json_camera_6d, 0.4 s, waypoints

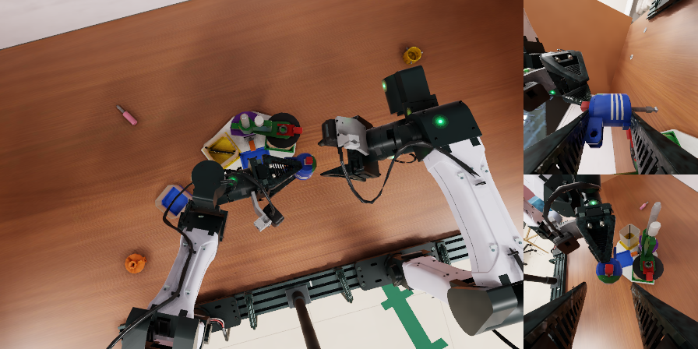R 123 -31 677, -75 21 63, -3 -96 28, 60. L 65 -8 715, 96 -25 14, -6 31 95, 52. Camera 888, 0 -4 -100
{"right": {"position": [0.123, -0.031, 0.677], "rotation": [-0.665, -0.191, -0.722, -0.032, -0.959, 0.283], "gripper": 0.060}, "left": {"position": [0.065, -0.008, 0.715], "rotation": [0.279, 0.919, -0.280, -0.058, 0.307, 0.950], "gripper": 0.052}}

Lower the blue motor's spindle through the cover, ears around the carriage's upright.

{"right": {"position": [0.087, -0.019, 0.711], "rotation": [-0.680, -0.209, -0.703, -0.026, -0.951, 0.308], "gripper": 0.060}, "left": {"position": [0.065, -0.008, 0.714], "rotation": [0.279, 0.918, -0.280, -0.058, 0.307, 0.950], "gripper": 0.041}}
